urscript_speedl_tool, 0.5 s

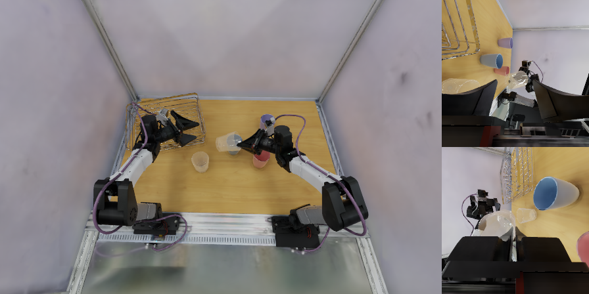R 87 754 469, -79 32 52, 37 93 0, 4. L -117 708 511, 77 23 59, 23 -97 8, 86. Camera 945, 0 86 52, 100 0 0

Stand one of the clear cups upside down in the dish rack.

speedl(in_tool([-0.024, -0.001, 0.037, 0.27, 0.08, 0.18]), a=5) # right
rq_move(255) # right
speedl(in_tool([-0.019, -0.003, 0.034, -0.12, -0.06, -0.14]), a=5) # left
rq_move(0) # left
